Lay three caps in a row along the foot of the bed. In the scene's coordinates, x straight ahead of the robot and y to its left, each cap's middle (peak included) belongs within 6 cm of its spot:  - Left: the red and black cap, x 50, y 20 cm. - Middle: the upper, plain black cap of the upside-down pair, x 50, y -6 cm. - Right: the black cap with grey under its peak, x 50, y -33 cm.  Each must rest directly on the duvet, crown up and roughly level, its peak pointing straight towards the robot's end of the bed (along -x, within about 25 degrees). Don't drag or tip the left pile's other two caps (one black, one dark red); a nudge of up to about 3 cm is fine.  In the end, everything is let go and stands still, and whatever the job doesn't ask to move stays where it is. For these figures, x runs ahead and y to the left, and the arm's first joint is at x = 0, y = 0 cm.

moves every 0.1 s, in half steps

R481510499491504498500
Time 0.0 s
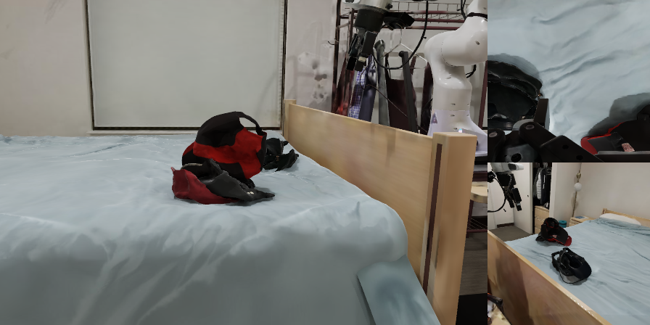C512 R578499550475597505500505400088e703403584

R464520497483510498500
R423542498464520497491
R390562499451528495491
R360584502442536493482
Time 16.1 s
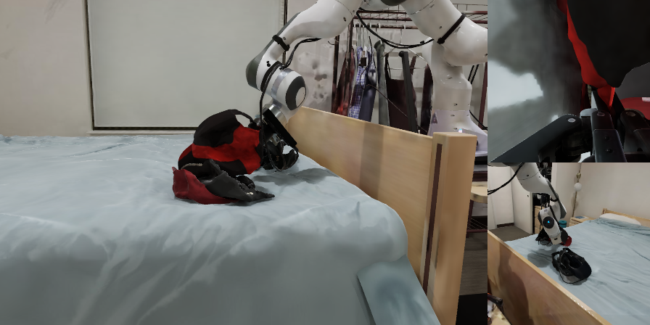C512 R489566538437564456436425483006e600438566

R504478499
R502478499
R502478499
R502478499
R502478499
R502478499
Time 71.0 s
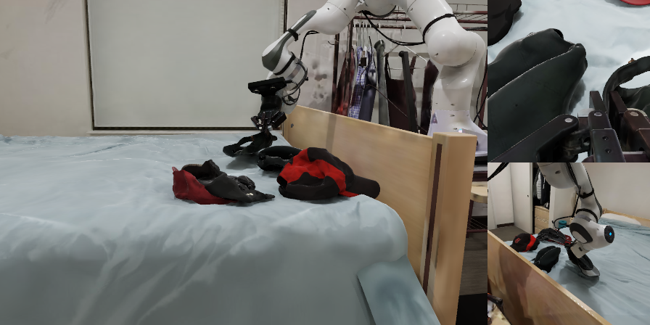C512 R519548597481560422411523539010e618430626

R481408553471544431491
R478416558467548432491
R474430559463550433491
R470440558458552437491
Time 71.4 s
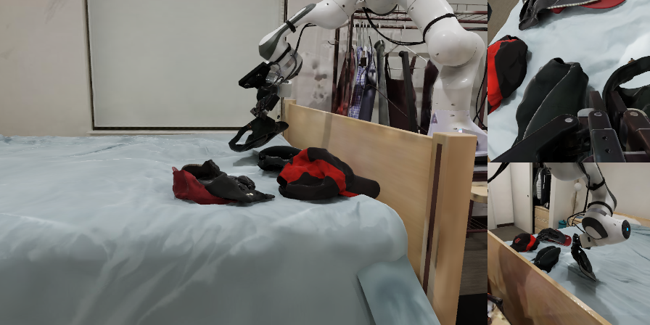C512 R517536606482555418436557552010e619430626

R461452554453556442491
R456464553448558446491
R457478549443558449491
R459488548438558453491
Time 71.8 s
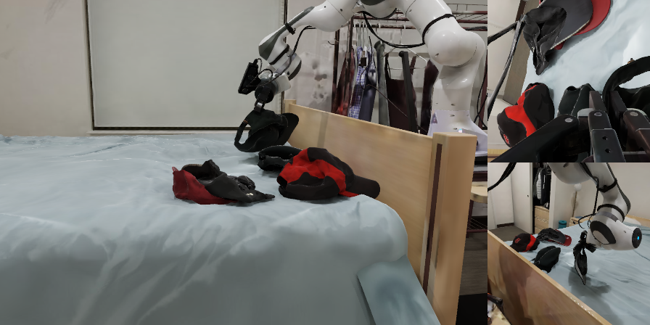C512 R513532612475545415468579552010e618433629

R464498543437556457491
R467504538436556461491
R472508528439550467491
R479510520443544472491
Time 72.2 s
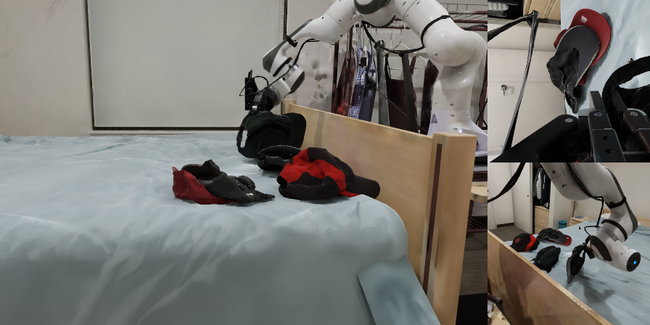C512 R508535618458527413503596529010e618440635

R485514512454532481491
R489516507463526487491
R490512515476518494491
R488506526485512498491
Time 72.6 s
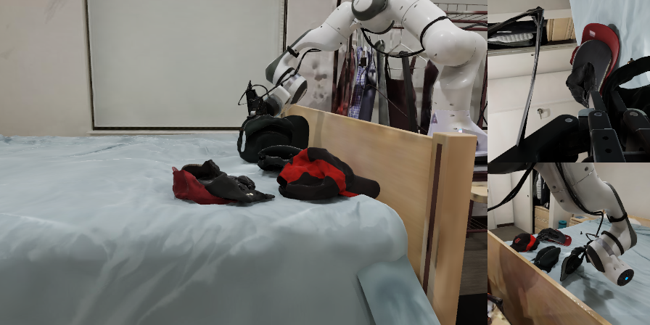C512 R507538619451518415513598514010e618444638

R487510545493508498514
R484512562498508499500
R484522579503506497509
R486528587505504495500
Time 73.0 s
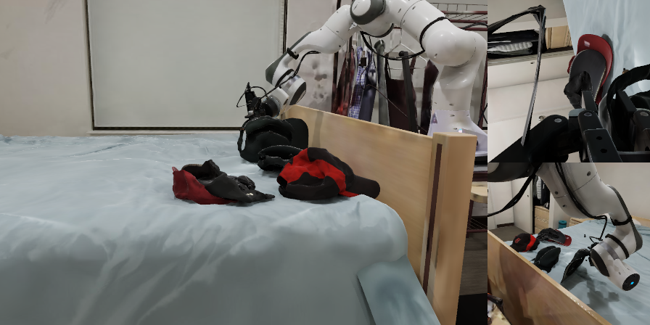C512 R505540627449520416517598513020e617448639

R486538587506504492504
R484546585508502490506
R482556579510502489512
R481562576513502486507
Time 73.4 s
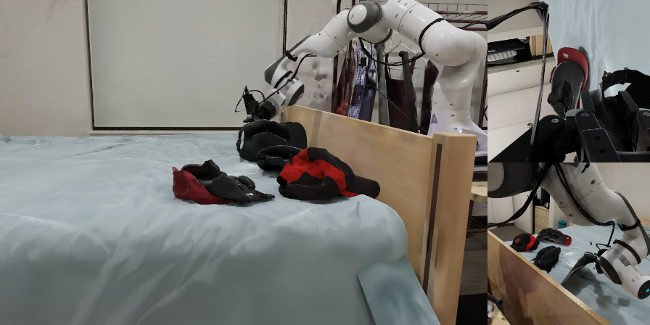C512 R504547640449528419524595518028e616454641

R477562560513502486520
R474562550514502484515
R469560537516502483533
R465560530518504483526
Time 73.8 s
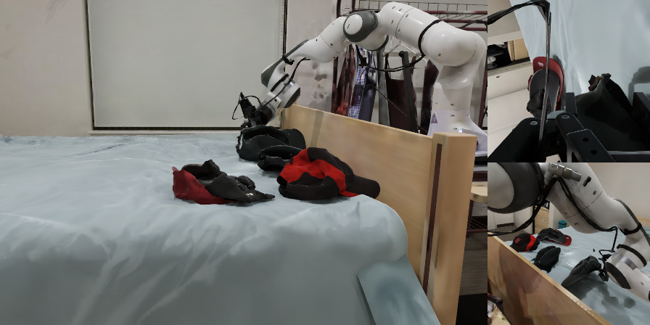C512 R502555646452537421532592524054e613461641

R471572537523506479538
R479584545526506474529
R505562573523506479521
R528536598517506487512
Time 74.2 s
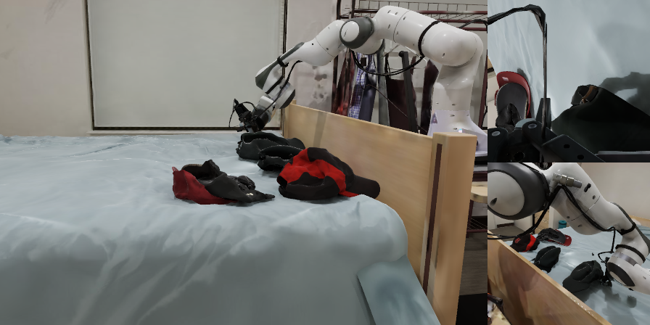C512 R501564651457552426544584533087e609465638

R534476596511506495500
R533428584504504499500
R522396550e516440500
R512380522e511422489
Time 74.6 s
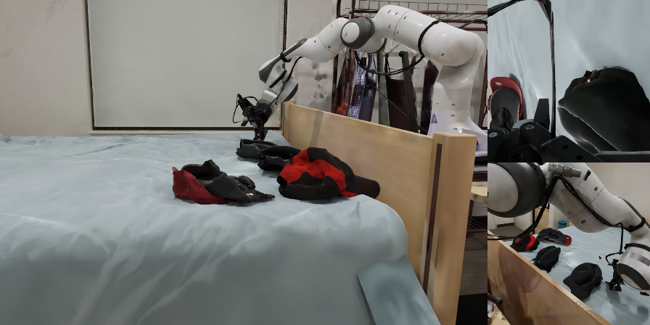C512 R505558663458556429546581536089e611464640

R505394503
R497412490
R503444487497504503500
R507468488495504503500
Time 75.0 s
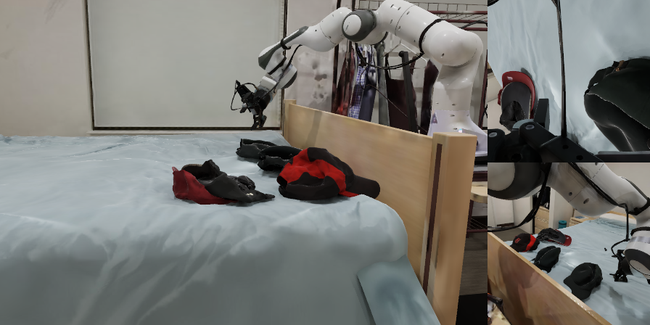C512 R504546663459557429546580538089e611457638

R512482491495504503500
R511488493495506503500e502472491
R511488493495506505500
R509486494495504505500
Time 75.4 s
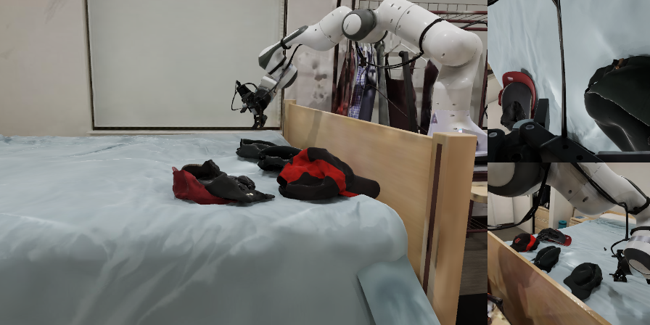C512 R504546663458557429547580537089e611456637

R509484494495502505500
R509486494497502505500
R509494495
R509502494
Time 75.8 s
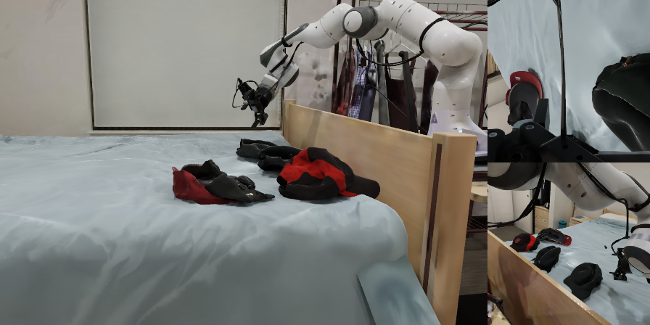C512 R505543663456555429546582535089e612454637

R505506495
R501506496
R498506499
R494502502
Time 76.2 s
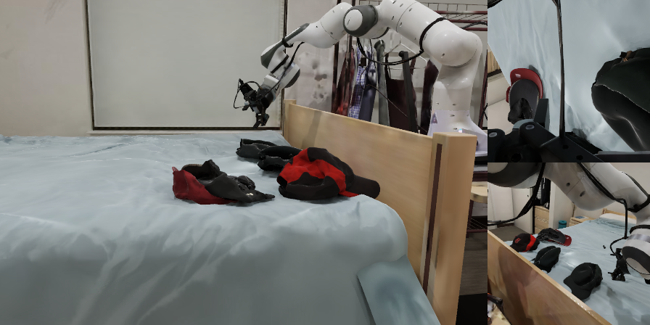C512 R506544662457554428546582534089e612453637

R495502503
R495502505
R495502505
R495502505
R495502505
R495502505
R495500503
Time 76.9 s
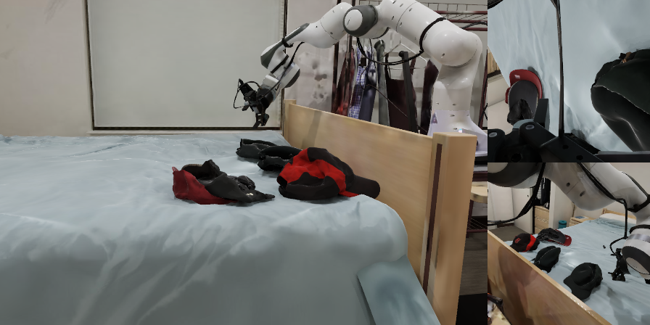C512 R505544662456555429546582535089e612453636

R497500503
R496500501
hold
hold
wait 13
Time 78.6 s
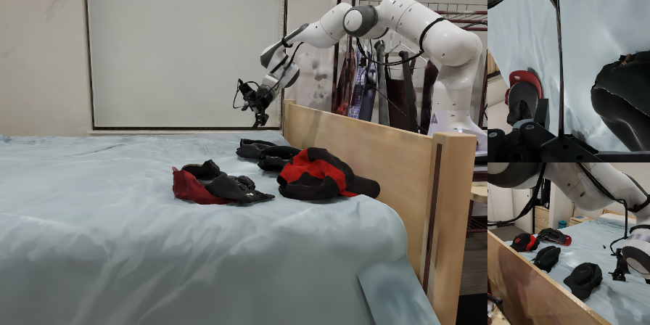C512 R505544662456555429546582535089e612453636

done
